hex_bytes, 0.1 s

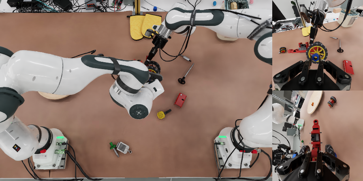R 53 887 518, -50 66 -57, 16 71 68, 17. L 55 843 386, 16 70 70, 96 6 -27, 28. Camera 1045, -1 93 36, 100 1 0

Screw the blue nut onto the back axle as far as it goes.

800800800800800800FFD7FC801803800800800FFF
